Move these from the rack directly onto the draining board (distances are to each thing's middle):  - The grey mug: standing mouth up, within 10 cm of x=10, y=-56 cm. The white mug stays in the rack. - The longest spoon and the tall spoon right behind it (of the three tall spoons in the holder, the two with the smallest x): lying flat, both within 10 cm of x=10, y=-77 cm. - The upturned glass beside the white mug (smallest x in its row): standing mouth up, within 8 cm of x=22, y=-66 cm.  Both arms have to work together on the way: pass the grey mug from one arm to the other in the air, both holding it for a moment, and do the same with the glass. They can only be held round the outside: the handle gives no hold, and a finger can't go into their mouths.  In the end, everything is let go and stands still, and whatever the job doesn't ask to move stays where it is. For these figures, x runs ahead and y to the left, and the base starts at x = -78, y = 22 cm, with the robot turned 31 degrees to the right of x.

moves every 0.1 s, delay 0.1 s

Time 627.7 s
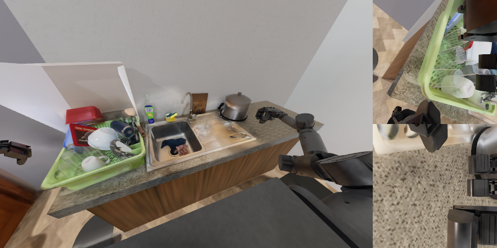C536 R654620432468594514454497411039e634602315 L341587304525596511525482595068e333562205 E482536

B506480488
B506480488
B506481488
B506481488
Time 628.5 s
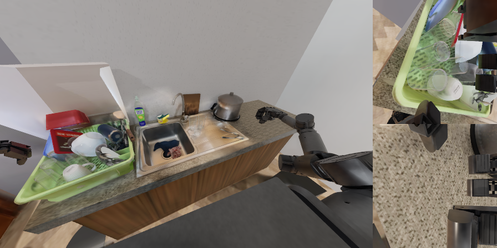C535 R654618427468594514453497412039e633600310 L340585302525596511526482595068e331559203 E482536

B506480488
B505485491
B503490494
B502494497
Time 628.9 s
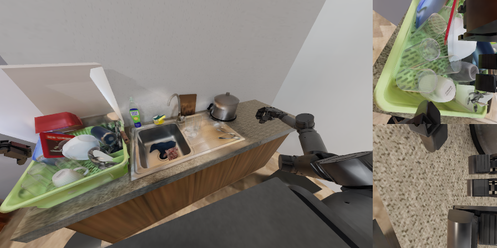C536 R654618431468594514453497412039e634599314 L340584303525596511526482595068e332559204 E482536

hold
hold
hold
hold
E650500
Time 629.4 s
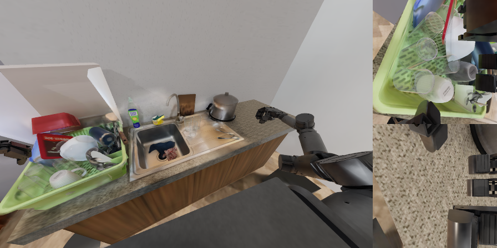C536 R653619432468594513454497411039e634600314 L340586302525596511525482595068e333560203 E486536

E650500
E604501
E533501
hold
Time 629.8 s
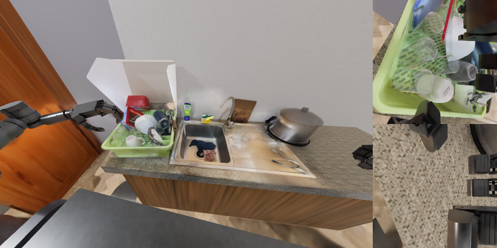C536 R730620331478594527417497445039e656602238 L393587369527596498568482571068e339561286 E511536

hold
hold
L500516502500501500500e504508506
L501547503499502500500e510521515
L503553500498502500500e511522515
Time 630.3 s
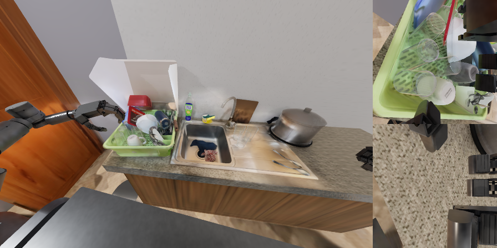C536 R731620328479594528416497446039e656602236 L394592371527596499569481570068e340563289 E512536

L503527498e506511507
L501505499
hold
hold
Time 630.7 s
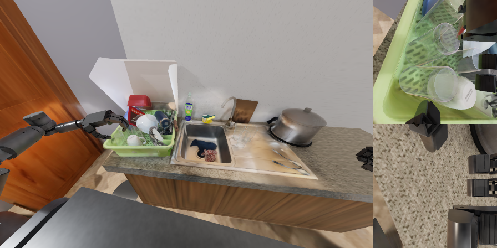C536 R731620328479594528416497446040e656602236 L395604371526596496570484569068e343569293 E512536

hold
L500511500e503505503
L501531501e508516508
L502535500e509519509
L501519498e505509504
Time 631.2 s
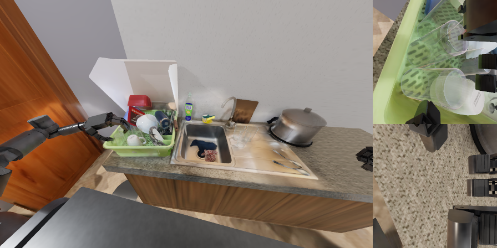C536 R731620328479594528416497446040e656602236 L395611371527596497570483569068e344571295 E512536

L500504499
hold
hold
hold
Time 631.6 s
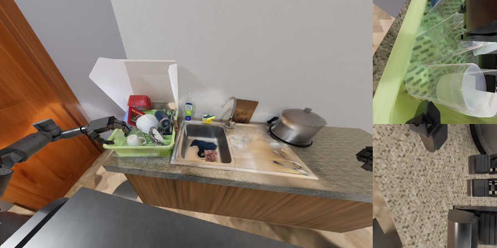C536 R731620328479594528416497446040e656602236 L395614371526596496570484569068e345573295 E512536

R500500500500500500540 L500500500500500500460
R500500500500500500540 L500500500500500501460
R500500500500500500540 L500500500500500501469
R500500500500500500529 L500500500501500500469
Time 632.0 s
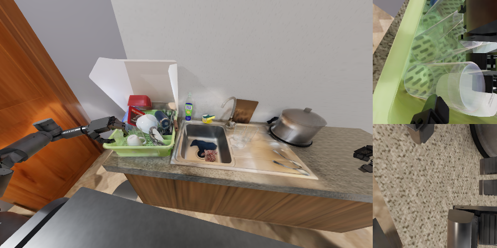C536 R731620328479594528416497446085e656602236 L395614371526596495571484569041e345573295 E512536

R500500500500500500512 L500500500500500500468
hold
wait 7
L501494500501501500490e500498500
L501479498503503501490e496492497
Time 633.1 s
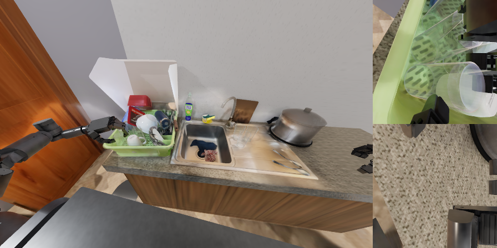C536 R731620328479594528416497446104e656602236 L395614371526597496571484569041e344573295 E512536

L501460495506505504490e492482492
L502446490508507507490e488475488
L501438484509508509490e487471484
L501436478510507512490e487468479
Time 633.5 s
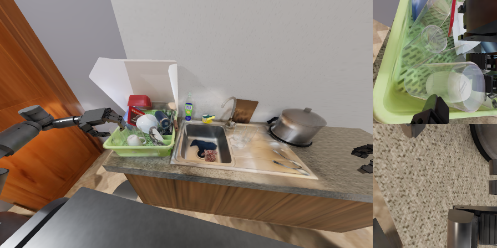C536 R731620328479594528416497446104e656602236 L396596367518598502578484560041e341565291 E512536

L500442472510506515490e487468474
L498449469510504516490e489471472
L497460470509502516490e491475472
L497472474508501515490e493478475
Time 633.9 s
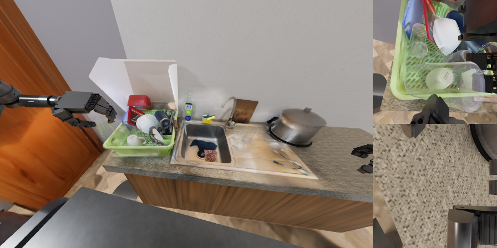C536 R731620328479594528416497446104e656602236 L396571355498599515585494552041e336552281 E512536

L497483479505500512490e496484481
L498492488502500507490e498492488
L499496496e499497495
hold
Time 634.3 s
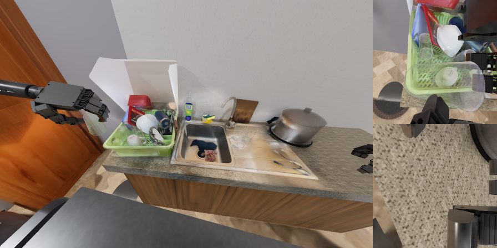C536 R731620328479594528416497446104e656602236 L396564347484596522586503551041e335546274 E512536

hold
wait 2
L502501502501500499490e500500500
L507501506501500498490e501503504
L516501511501501496490e502507511
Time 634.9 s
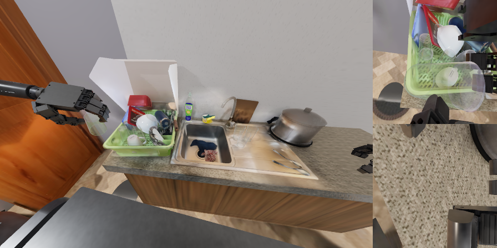C536 R731620328479594528416497446104e656602236 L396565348484596522586503551041e335547275 E512536

L524502517503502494490e503511517
L532502521503502492490e505515522
L541503524503503491490e508518527
L548500526505503489490e510521530
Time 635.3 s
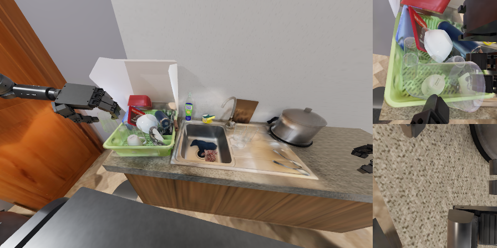C536 R731620328479594528416497446105e656602236 L408566355494596526587492549041e337552282 E512536

L554500526504502487490e513524532
L560500526503502486490e518528534
L566500525503502485490e524530536
L570495521503501484490e528531535
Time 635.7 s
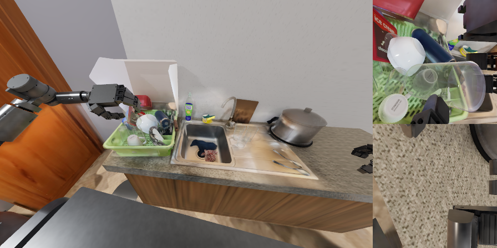C536 R731620328479594528416497446105e656602236 L432566368514594532585472545041e344563296 E512536

L574492517502500483490e534534534
L577490513501500483490e539535532
L577487509500499482490e545534529
L575484504499498482490e548533524
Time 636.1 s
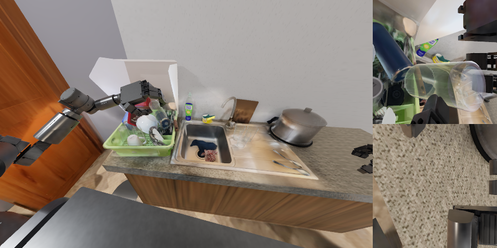C536 R731620328479594528416497446105e656602236 L464562375537586536574450544041e359577310 E512536

L574482499497498483490e553532520
L572479494496497483490e557530515
L569476490495497483490e559528510
L563475486493497485490e560524504
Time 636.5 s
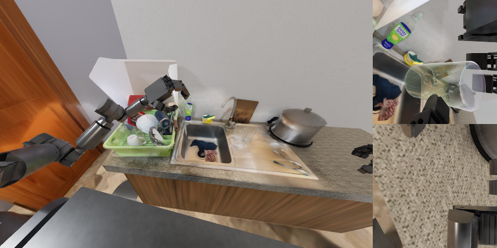C536 R731620328479594528416497446105e656602236 L496554375556575535557434549041e382591318 E512536

L558473482492496485490e561521499
L552473480492496486490e560517494
L547474478489497488490e558513490
L542473476489497489490e557509487
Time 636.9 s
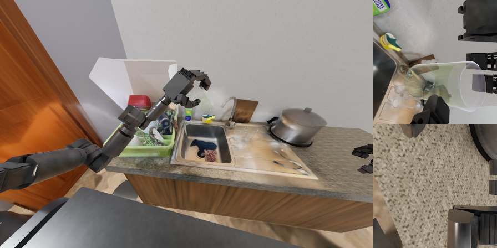C536 R731620328479594528416497446105e656602236 L520542367569565531539430560041e408599317 E512536

L536474476490496490490e554506484
L529476477490496492490e548502483
L524478477490498494490e543499481
L522479475489500494490e540497481
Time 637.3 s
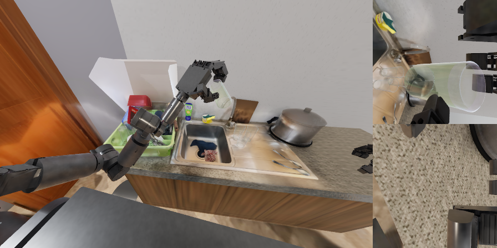C536 R731620328479594528416497446105e656602236 L535531358575560527525436572040e430601311 E512536

L518481477489500494490e535495481
L513483481492499496490e529495483
L510486484493500497490e524495485
L507490486494500498490e518495488
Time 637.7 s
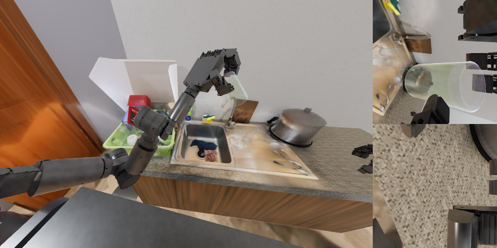C536 R731620328479594528416497446105e656602236 L542524349579558519520445581040e444599303 E512536

L505493490496500498490e512496491
L503495494e507498495
L501498498e503499498
hold
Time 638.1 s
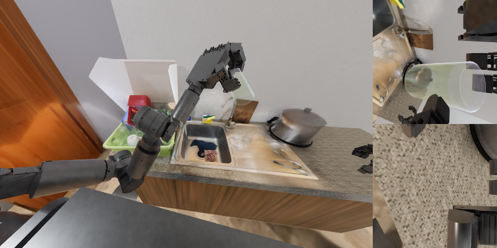C536 R731620328479594528416497446105e656602236 L543521346581557517519448584040e449598300 E512536

hold
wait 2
R495499505501499500500e500500501
R482497519504497502500e497503502
R462493536508494505500e493508505
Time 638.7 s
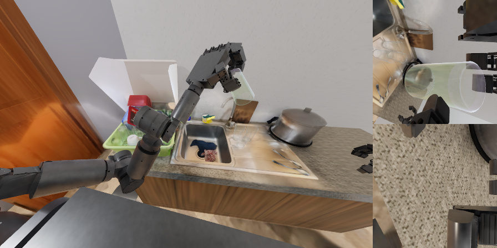C536 R730620329478593529416497445105e655603236 L544521346581557517519448584040e449598300 E512536

R439489551513490509500e488513507
R418484560516488513500e484516508
R397480562518486518500e480520508
R379475558520483523500e476521509
